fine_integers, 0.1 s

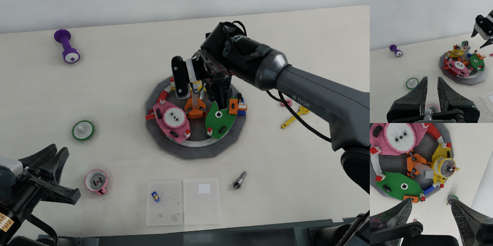R 370 -64 165, 38 -2 -92, 92 12 38, 70. L 174 247 238, 87 -27 -41, -31 -95 -2, 20. Camera 2 0 695, 43 2 -90, -4 -100 -4
36997,-6398,16476,18746,20995,3474,7027,17398,24680,23793,24837,-4083,16100,2007

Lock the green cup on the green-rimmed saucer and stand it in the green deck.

39253,-7102,16653,20970,18954,4329,7065,17398,24680,23795,24824,-4074,16119,2016
